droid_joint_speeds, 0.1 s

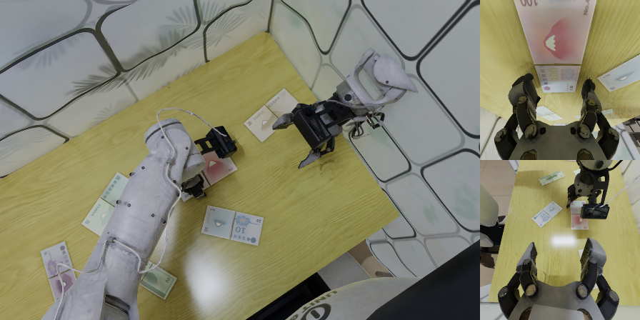R joints -13 -21 -10 -98 -48 -48 -8, 349 -161 150, 0 84 -54, 100 0 0, 89. L joints 27 -83 -12 -59 43 -38 -73, 429 42 15, -1 1 -100, -100 0 1, 84. Camera 224 33 912, 20 -12 -97, -53 -85 0

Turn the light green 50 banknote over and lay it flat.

[0.00, 0.00, 0.00, 0.00, 0.00, 0.00, 0.00, 0.27, -0.31, 0.49, 0.17, -0.41, -0.63, 0.35, -0.12, 0.30]
